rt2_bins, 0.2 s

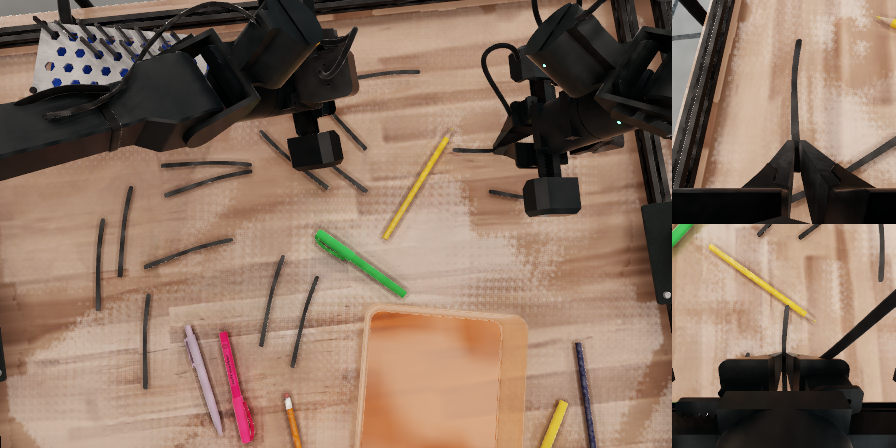R 150 -227 49, 2 38 -93, 100 -4 1, 3. L 252 -37 62, 29 -61 -74, -95 -9 -30, 3. Camera 5 -8 699, 11 -1 -99, -11 -99 0

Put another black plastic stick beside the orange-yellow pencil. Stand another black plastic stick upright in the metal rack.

0 151 158 131 126 130 127 255 133 155 159 170 94 103 255
